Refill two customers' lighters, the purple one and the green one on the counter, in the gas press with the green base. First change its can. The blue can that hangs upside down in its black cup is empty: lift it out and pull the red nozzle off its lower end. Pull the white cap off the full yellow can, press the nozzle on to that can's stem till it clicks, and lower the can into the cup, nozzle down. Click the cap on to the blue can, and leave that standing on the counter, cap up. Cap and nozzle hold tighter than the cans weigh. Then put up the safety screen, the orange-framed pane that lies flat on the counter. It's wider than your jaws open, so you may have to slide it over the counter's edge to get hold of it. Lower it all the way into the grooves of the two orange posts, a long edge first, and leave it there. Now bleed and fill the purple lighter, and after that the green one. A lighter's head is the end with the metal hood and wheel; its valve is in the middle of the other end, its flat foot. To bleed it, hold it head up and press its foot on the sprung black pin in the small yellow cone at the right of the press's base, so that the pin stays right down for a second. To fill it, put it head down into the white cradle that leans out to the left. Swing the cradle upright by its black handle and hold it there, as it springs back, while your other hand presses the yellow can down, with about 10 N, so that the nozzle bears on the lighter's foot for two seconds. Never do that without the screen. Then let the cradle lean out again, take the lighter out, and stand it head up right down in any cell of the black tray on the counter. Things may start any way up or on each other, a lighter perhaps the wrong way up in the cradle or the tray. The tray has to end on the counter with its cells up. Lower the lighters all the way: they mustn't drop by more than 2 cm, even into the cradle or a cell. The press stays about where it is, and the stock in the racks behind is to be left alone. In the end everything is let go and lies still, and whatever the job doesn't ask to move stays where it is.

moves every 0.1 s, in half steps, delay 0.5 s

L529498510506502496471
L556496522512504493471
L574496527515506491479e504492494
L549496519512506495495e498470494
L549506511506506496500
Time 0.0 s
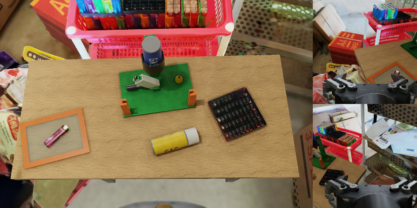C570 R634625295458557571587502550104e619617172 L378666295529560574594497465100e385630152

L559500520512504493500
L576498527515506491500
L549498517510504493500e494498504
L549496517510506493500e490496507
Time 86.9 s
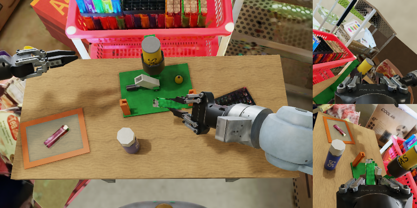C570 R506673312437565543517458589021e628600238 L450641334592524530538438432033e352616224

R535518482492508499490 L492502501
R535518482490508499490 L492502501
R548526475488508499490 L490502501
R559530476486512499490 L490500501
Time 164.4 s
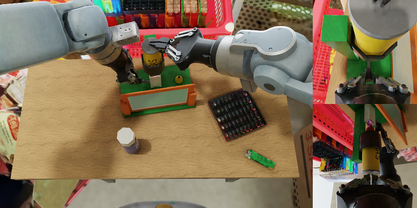C570 R488649342425549545449500414004e619594259 L479697342525597504514501401016e409569287

R502512496
R502512496
R502512496
R502510496
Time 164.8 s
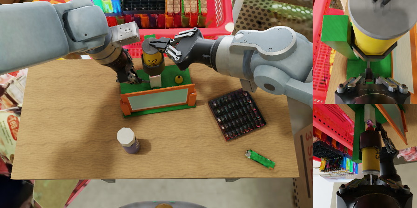C570 R488649342425549545449500414004e619594259 L479697342525597504514501401016e409569287

R502508496
R502506496 L498504500501500488500
R502504498 L496508498504500476500e453514487
R502502498 L488516497504500470500e433530484
R500500498 L480522497502500470500
R500498498 L478528497502498468500
R500496500 L480530497502498470500
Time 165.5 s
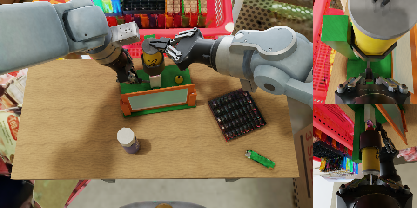C570 R488649342425549545449500414004e619594259 L479697342528596504513501401016e406570286

R500496500 L482530497502498470500
R498494500 L482532497502498470500e439572484
R498494500 L484534497502498470500e445578484
R498492500 L486532497502498470500
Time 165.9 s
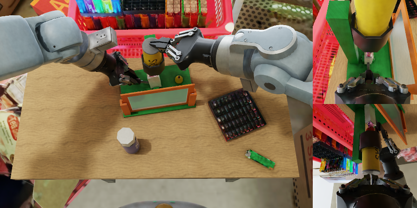C570 R488649342425549545448499414004e619594259 L478698342550586507513501401016e394577283

R514482497 L488526499501498480500
R524474494 L490520499499498492500
R526472496 L492514499
R518474497 L492512499500500498500
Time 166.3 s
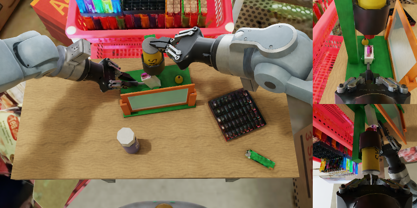C570 R488648342425550544449499414004e619593259 L477702342569572510513501401016e383588280

R516478497 L492510499
R512480497 L494510498
R510482499 L494510498500500500500
R508482499 L492510499
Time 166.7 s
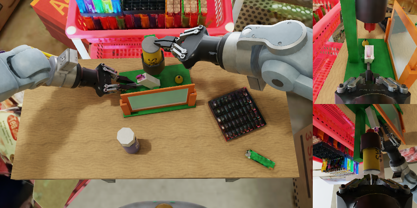C570 R493646340426551544449499414004e621593255 L476704341576564511513500401016e379595279

R508482499 L492510499
R506484500 L494508498498498500500
R506484500 L494508498
R504486500 L494508498
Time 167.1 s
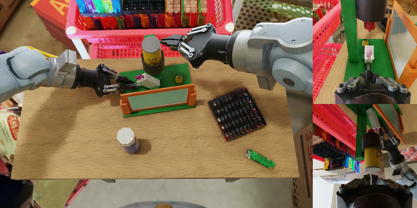C570 R495644340426551544449499414004e622594252 L476705341577563511513501401016e379596279

R502488502 L494508498
R498488500 L494508498
R498490500 L494508498
R498490502 L494508498
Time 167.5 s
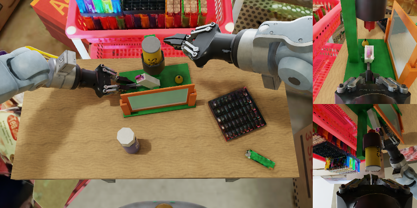C570 R497642339426551544449499414004e623594251 L476705341578562511514500401016e379597279

R500490502 L494506498
R500490502 L494504498
R498490502 L496504498
R498490502 L496504498
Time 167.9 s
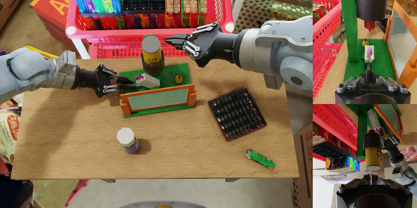C570 R497642339426551544449499414004e623594250 L476705341578562511514500401016e379597279

R498490502 L496504498
R498490502 L496504498
R498490502 L496504498
R498490502 L496504498
R498492502 L496504498
R498494500 L496504498
R500496500 L496502498
L496502498
L496502498
L496502498
L496502498500502500518
L496502498500502500518
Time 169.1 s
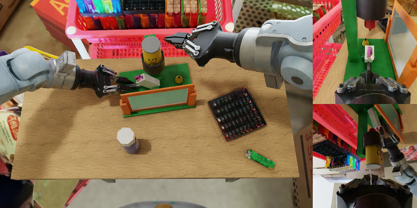C570 R497641339426550544449499414004e623594250 L476705341578562511514500401016e379597279

L504498502500500498513
L508494499
L508494499
L508492501
L510492501
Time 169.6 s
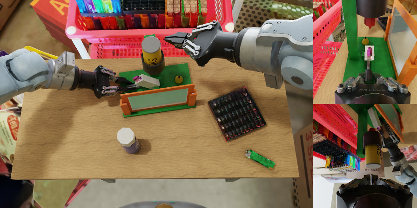C570 R497641339425550544449499414004e623594250 L474706341577563511514500401031e378597279

L492460499502502500500
L472430496500502504500
L482418503501500516500
L506424504500502526500e500444476
L532444500499504522500e514460497
L538466504501504512500
